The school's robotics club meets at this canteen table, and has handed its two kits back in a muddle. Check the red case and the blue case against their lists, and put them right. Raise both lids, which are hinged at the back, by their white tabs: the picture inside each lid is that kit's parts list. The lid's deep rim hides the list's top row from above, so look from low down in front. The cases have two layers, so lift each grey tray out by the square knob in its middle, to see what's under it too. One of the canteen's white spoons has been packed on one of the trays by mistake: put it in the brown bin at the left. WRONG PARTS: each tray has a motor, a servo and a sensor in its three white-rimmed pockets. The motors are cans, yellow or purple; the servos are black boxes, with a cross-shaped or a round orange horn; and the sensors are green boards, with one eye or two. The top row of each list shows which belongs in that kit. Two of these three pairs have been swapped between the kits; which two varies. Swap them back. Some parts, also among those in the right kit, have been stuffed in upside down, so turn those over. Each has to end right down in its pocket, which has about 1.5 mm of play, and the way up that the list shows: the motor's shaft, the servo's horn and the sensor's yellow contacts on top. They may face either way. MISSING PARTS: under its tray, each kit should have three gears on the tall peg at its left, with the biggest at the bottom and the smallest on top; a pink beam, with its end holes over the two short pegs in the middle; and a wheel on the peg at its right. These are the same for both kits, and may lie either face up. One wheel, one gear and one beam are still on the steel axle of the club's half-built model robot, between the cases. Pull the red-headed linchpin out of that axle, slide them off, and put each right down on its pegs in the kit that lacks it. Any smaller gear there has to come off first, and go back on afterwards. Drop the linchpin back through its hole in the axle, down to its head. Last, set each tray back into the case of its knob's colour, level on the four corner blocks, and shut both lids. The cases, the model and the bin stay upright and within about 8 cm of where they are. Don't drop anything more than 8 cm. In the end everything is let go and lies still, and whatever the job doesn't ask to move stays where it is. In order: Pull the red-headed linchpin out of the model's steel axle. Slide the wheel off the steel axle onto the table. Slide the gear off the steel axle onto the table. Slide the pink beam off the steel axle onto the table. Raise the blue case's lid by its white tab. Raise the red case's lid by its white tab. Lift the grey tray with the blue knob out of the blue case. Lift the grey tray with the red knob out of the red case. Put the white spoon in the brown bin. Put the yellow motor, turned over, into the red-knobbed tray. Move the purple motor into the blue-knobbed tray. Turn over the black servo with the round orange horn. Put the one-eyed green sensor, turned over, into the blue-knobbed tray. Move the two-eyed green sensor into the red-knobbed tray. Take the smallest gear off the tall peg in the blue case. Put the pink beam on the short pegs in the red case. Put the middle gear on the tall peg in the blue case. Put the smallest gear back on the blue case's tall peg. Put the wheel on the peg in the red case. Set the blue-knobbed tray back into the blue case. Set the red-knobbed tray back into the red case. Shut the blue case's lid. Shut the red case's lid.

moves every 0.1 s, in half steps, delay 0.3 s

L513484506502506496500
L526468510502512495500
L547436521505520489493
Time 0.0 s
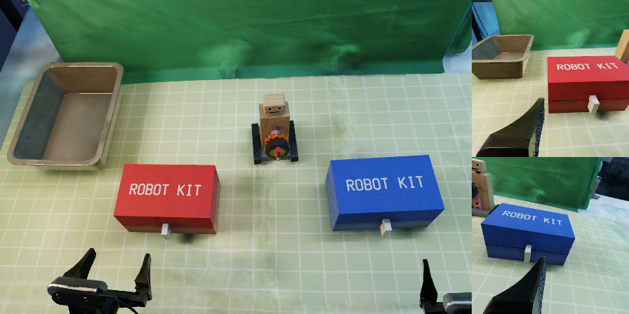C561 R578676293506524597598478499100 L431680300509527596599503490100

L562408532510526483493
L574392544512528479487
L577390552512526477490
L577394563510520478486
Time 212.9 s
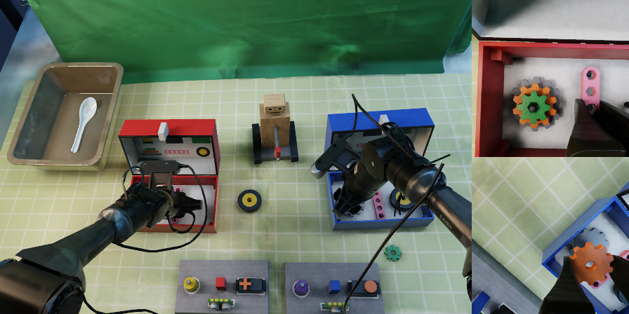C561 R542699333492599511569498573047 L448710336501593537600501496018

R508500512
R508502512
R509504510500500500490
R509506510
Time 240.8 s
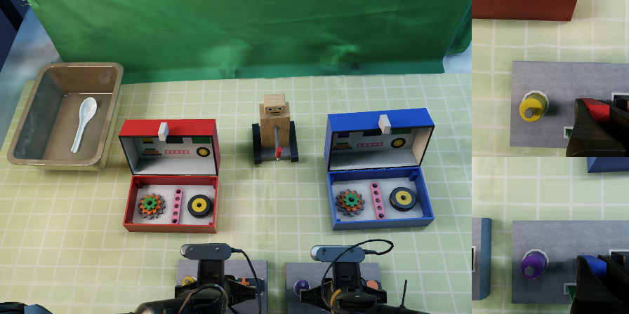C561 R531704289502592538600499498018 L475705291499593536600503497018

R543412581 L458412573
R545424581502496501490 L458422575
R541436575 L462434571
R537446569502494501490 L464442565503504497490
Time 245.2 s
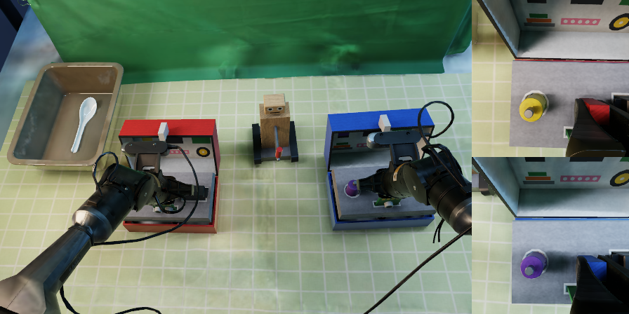C561 R559690337500592539600499503018 L447691336501592538600501495018

R498516495 L496520494
R498516495 L496520494
R499516493 L496520494
R499516493 L497520492
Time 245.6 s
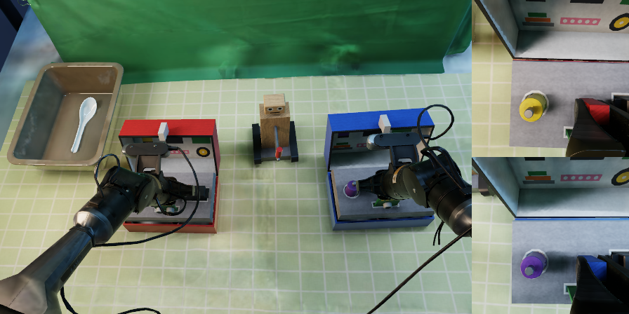C561 R559691337499592540600500503018 L447692336502592538600500496018

R499516493 L495520491
R499516493 L495520491
R500518496 L495522496
R501518498 L496522498
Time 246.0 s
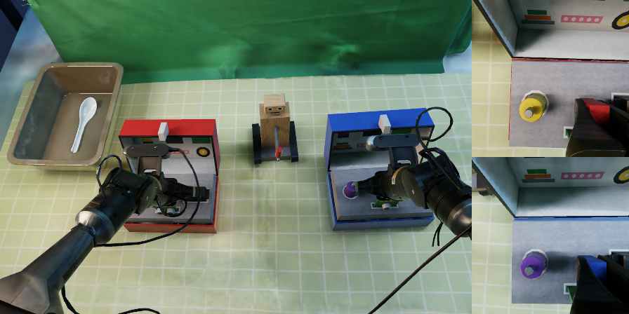C561 R559693337499592540600500502018 L447694336501592538600500496018

R502516496 L495518498
R501514494 L495514496
R501512494 L496514494
R501512494 L496514494
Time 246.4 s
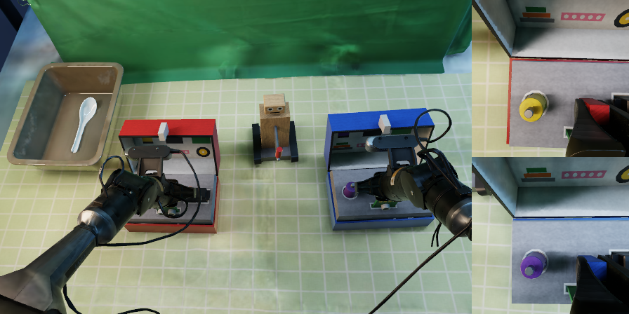C561 R559694337499592540600500502018 L447695336501592538600500496018

R501512494 L496512494
R501512494 L496512494
R501512494 L496510494
R501510494 L496508494
L500504496
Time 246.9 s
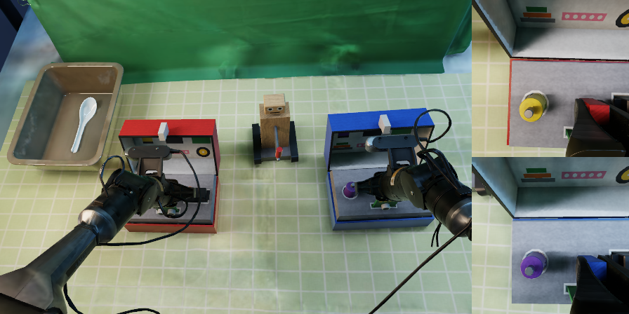C561 R559695337499592540600500502018 L447696336501592538600501496018

hold
hold
hold
hold
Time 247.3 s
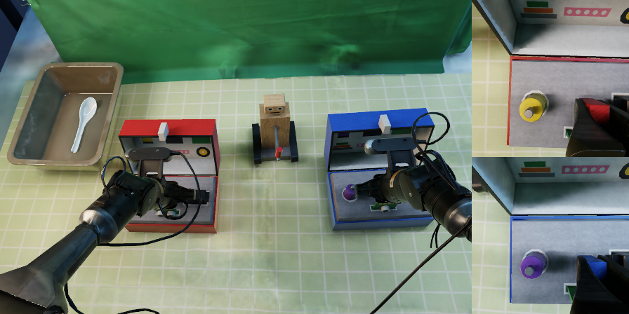C561 R559696337499592539600500503018 L447697336500593538600501496018

R501498498500500500514 L501500498500500500514
R501498498500500500513 L501500498500500500513
R500480491500500500510 L500480489500500500510
R498460484 L501462483
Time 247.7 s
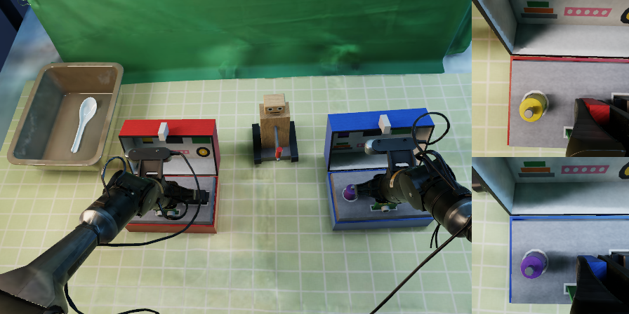C561 R559696337499592539600500503024 L447697336500593538600501496025

R501436472 L496436474
R505420469 L493418471
R511404494500502500500 L489400495500500500500
R514394517 L487392520502500501500
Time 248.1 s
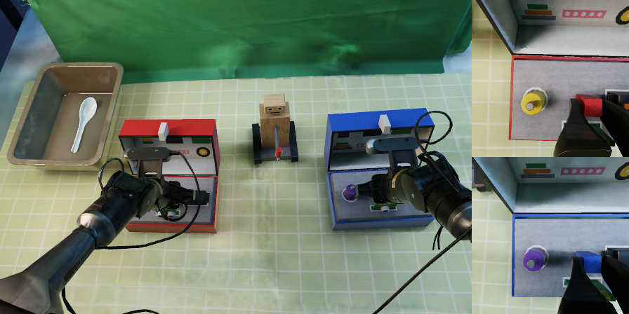C561 R559691334500592540600499503030 L447692334500592539600502496030

R506402555500502500500 L493398556
R502414580 L499410581
R495446579499500502505 L504440579498500499505
R496474564497500501505 L504468561498500499505
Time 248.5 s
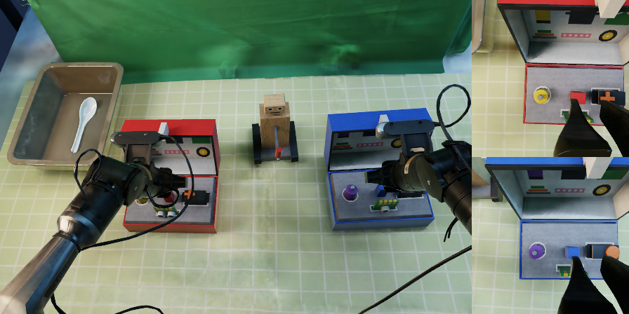C561 R561673337501591542600498502030 L446674338500591542600502496030

R494488548 L503484543
R494492537499500502500 L502490534
R496494529 L503492528496502498500
R497498521 L501496518
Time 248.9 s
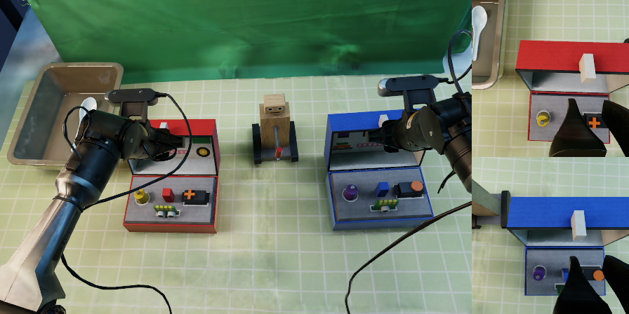C561 R560664350501590544600498502034 L447666351499590544600502497034

R498500519 L501498513
R499500517 L501498512
R499500517 L501496513
R497500516498500504500 L499496513498500499500
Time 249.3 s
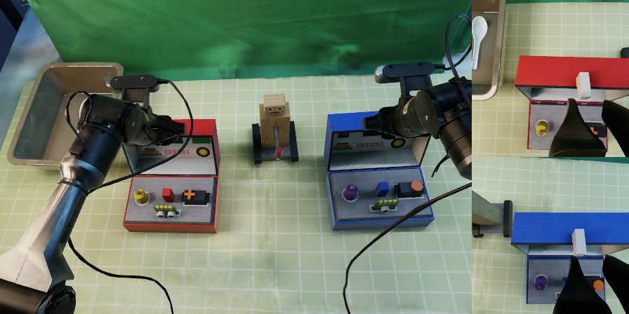C561 R559662355501589545600497502034 L447664355500590544600502496034

R497502516 L499498513
R498502514 L500500511
R498504510 L499500506
R500506504 L497502501
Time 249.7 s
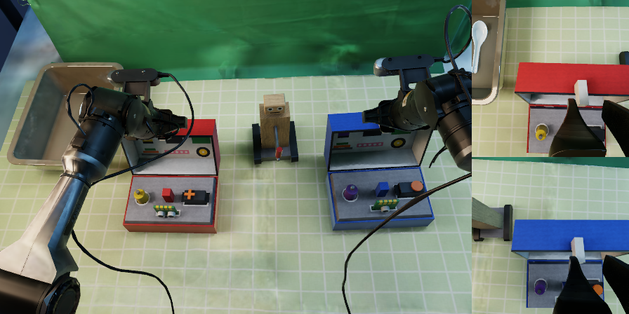C561 R559661357501589546600498503034 L448663358500589545600502496034

R499508502 L496504498
R499508502 L496504498
R499508502 L496504498
R499506502 L496504498
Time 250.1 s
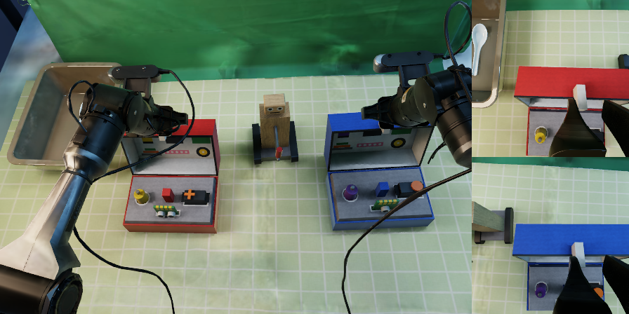C561 R559661358501589546600498503034 L448662358500589545600502496034

R500506500 L498504499
hold
hold
hold
hold
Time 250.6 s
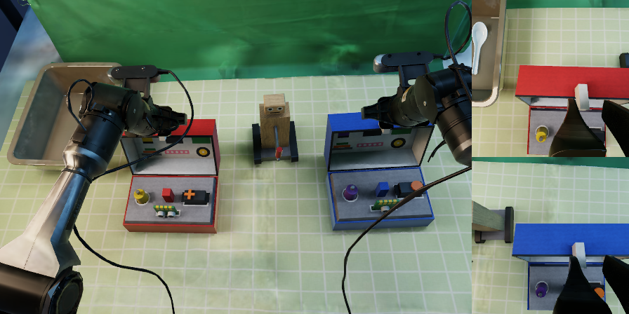C561 R559662358500589545600499502034 L448663358500590543600502496034

R498510504 L502510505
R497520507 L502520510
R496534514 L503534517
R495544520501498503500 L503542523
R495542522 L503542523
R495534520 L500536520
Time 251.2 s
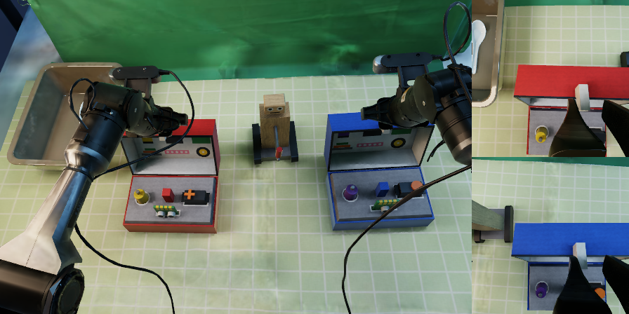C561 R559664359500590544600499503034 L448665359500590543600502496034

R497520512 L501520513
R499510508 L500510509
R500504504503500499495 L500504504504500500495
R500502504503500499495 L501504503504500500495
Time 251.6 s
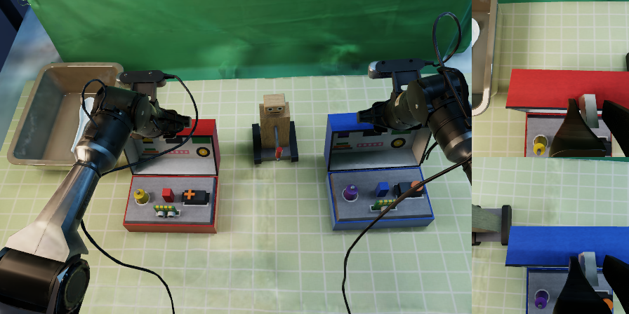C561 R559670361499590543600500503034 L448671362500591542600502496034

R500502504503500499495 L501504503503500499495
R498502504502500501495 L501500503503500499495
R499504502502500501495 L501498503503500499495
R499502502502500501495 L499498502502500501495
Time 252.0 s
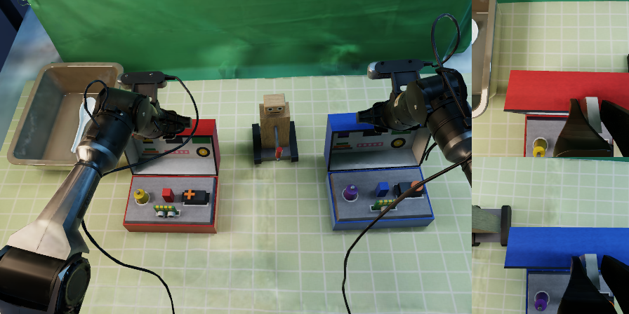C561 R558670361499590544600500503027 L448672362500590543600502496028

R500502500500500500495 L500498500502500501495
R500498500500500500495 L500498500500500500495
R500498500500500500495 L500498500500500500495
R500498500500500500495 L500498500500500500495
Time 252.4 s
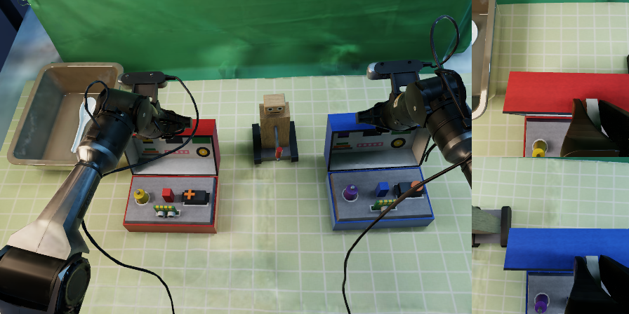C561 R558671362499590544600500503021 L448672362501590543600502495022

R500498500500500500495 L500498500500500500495
R500498500500500500495 L500498500500500500495
R500498500500500500495 L500498500500500500495
R500498500500500500495 L500498500500500500495
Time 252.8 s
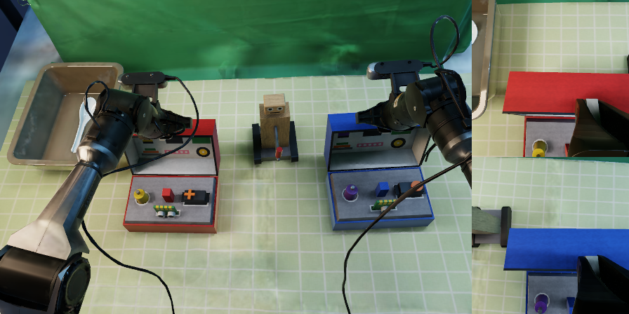C561 R558671362499590544600500503013 L448672362500590543600502495013

R500498500500500500495 L500498500500500500495
R500498500500500500495 L500498500500500500495
R501496483503500499508 L501494483502500501508
R499492467 L502490466
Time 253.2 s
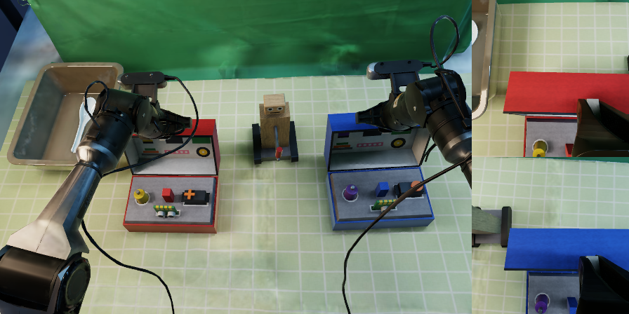C561 R558671362499590544600500503012 L448672362500590543600502496012

R500494441 L499492438503500499500
R501496419503500499500 L499494419
R504500427 L500498432
R504510427 L499508429502500501500
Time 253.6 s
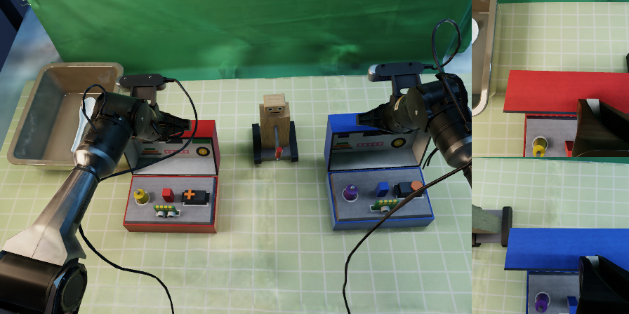C561 R558670359498589546600500503012 L448671358501590544600501496012

R503518420501500498500 L499518423
R503522420 L499520423504500502500
R504534418501500498500 L499532423
R503544420 L500542421502500501500
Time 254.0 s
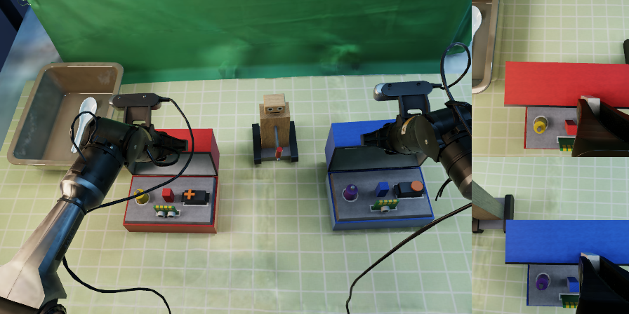C561 R559669347498587549600500503012 L447670347501588547600501496012

R505546425 L500546428
R503558429499500497500 L499556429
R502568431 L500566432500500500500
R503568435498500499500 L500568436
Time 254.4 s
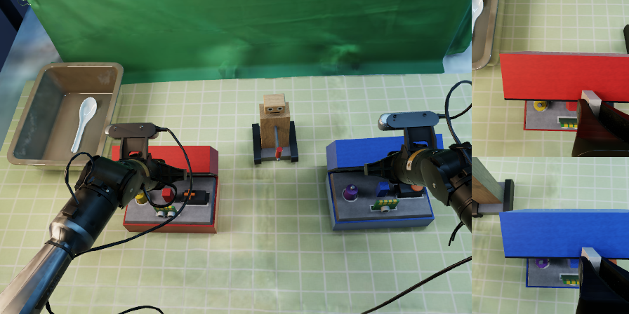C561 R559673335498586551600500503012 L447674335501587550600501496012

R501578444 L501578444
R501584448500500500500 L501586450497500501500
R500574461 L501576459
R500570471 L501576468500500500500
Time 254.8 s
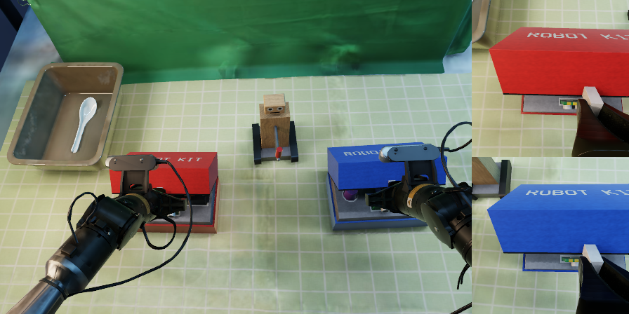C561 R559682325498586552600500503012 L446682325501586551600501496012

R498568479504498500500 L502574477
R498564484 L502568481503502499500
R497558488 L502562486
R497548492 L502554490
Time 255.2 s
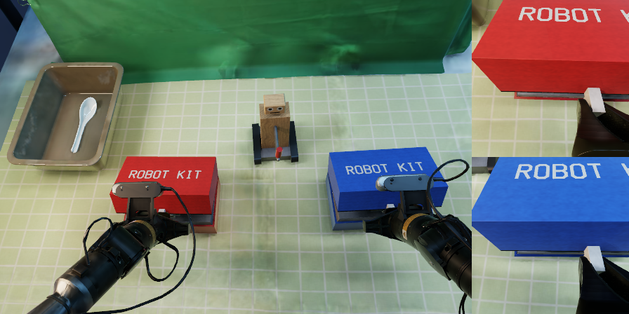C561 R559695319499585553600500503012 L446695319501585552600501496012

R498542495 L501548492
R497540497502498501500 L502544495
R497538497 L502542495
R497526497 L502532495
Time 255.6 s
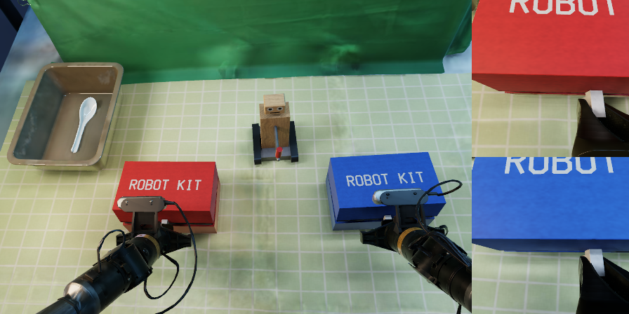C561 R559702318499585553600499503012 L446702318501585553600501496012

R496520494 L502520495
R497518492496498500521 L501518494497500501521
R497518492496498500521 L502518495496502500521
R499512493496498498510 L501516494496500500511
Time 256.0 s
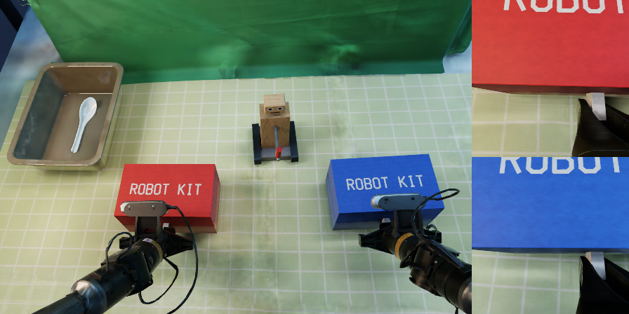C561 R559704319499583556600500503017 L446705318501584554600501496017

R501510492 L500514491
R501508494 L497510492
R500506496 L498506495
R499482487 L499484487
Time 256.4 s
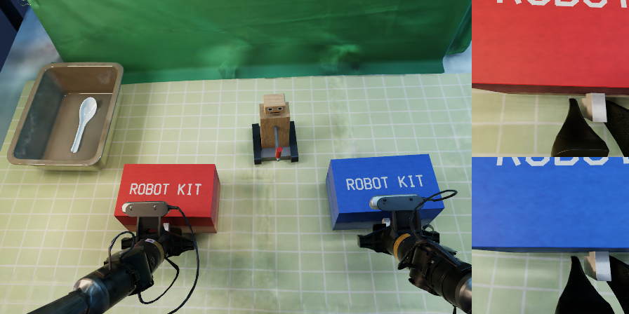C561 R559706318499584554600500503032 L446707317502585553600500496032

R500462476 L499462478
R503426464509500500513 L497426463508500501513
R507402455515504500513 L493400457515498500513
R508410462516504498511 L491406465518496499511
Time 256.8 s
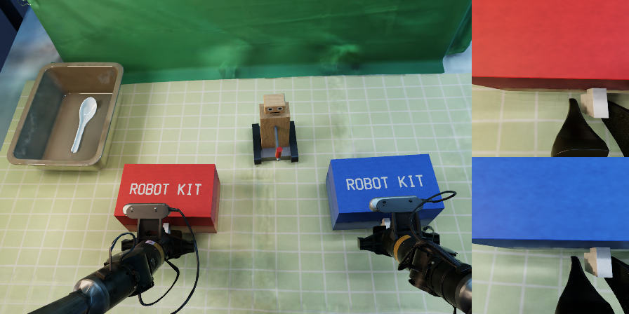C561 R559704317498584554600500505032 L447705316503585553600500494032

R511428470514504498506 L492422474515496500506
R507456484509502500500 L493452486509496500500
R505474494 L498472495505496498500
R503484499 L498484499
